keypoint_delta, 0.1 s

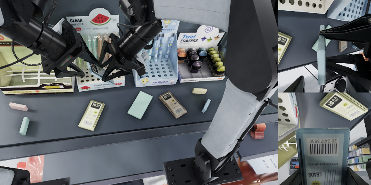R -61 418 361, -65 71 -28, 38 -1 -92, 47. L -99 372 334, 58 79 20, 73 -61 31, 47. Camera 554, 7 82 57, 100 -9 0

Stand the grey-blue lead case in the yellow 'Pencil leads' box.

R500500500504500490496500510 L507513507492505505500497509
